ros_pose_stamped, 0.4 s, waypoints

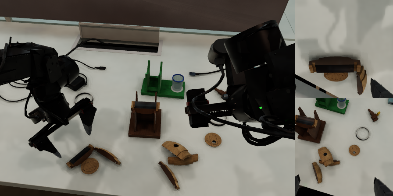R 290 -159 253, 61 14 -78, 23 -97 0, 88. L 307 170 57, -17 -22 -96, 82 -57 -2, 88. Camera -37 -53 611, 68 7 -73, 11 -99 0
right_pose: {position: {x: 0.2902, y: -0.1590, z: 0.2532}, orientation: {x: -0.937, y: -0.108, z: -0.330, w: 0.038}}
right_gripper: {position: 0.0878}
left_pose: {position: {x: 0.3074, y: 0.1703, z: 0.0574}, orientation: {x: 0.876, y: 0.461, z: -0.130, w: 0.058}}
left_gripper: {position: 0.0878}

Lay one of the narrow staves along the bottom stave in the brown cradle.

right_pose: {position: {x: 0.2901, y: -0.1590, z: 0.2531}, orientation: {x: -0.937, y: -0.109, z: -0.330, w: 0.038}}
left_pose: {position: {x: 0.2983, y: 0.1585, z: 0.0159}, orientation: {x: 0.877, y: 0.458, z: -0.133, w: 0.067}}
